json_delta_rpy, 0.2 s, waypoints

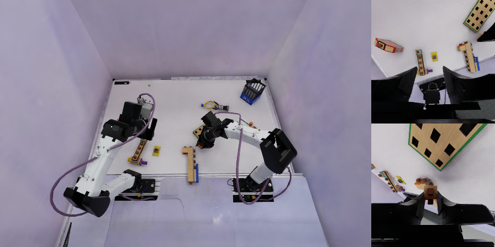R 208 -38 64, 16 38 -91, -35 -84 -41, 31. L 210 231 221, 54 -20 -82, -34 -94 0, 70. Camera -178 27 953, 51 1 -86, 0 -100 -2

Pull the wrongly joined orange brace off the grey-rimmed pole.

{"right": {"position": {"x": 34.3, "y": 31.0, "z": 16.9}, "rotation": {"roll": 0.1, "pitch": -15.1, "yaw": 11.0}, "grip": 0.00}, "left": {"position": {"x": -5.7, "y": 1.9, "z": -0.9}, "rotation": {"roll": 0.3, "pitch": 1.0, "yaw": 0.1}, "grip": 0.86}}
